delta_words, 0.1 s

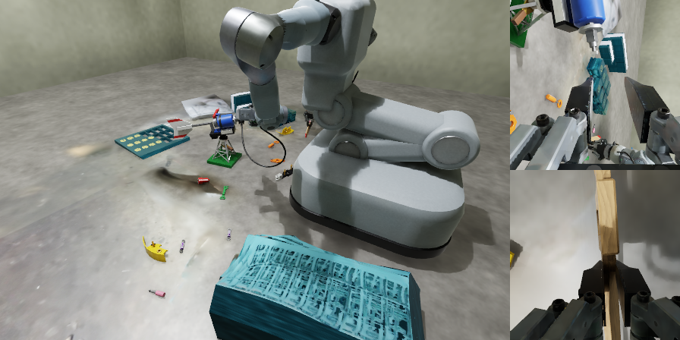R 371 713 1643, 4 97 23, 94 4 -34, 11. L -26 420 1101, -25 35 90, -1 -93 37, 26. Camera 770, 0 54 84, 100 -1 0

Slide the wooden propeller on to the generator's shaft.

R left 15 up 7 near 19 tipaway 1 ccw 9 tipleft 2 close 11 L open 1
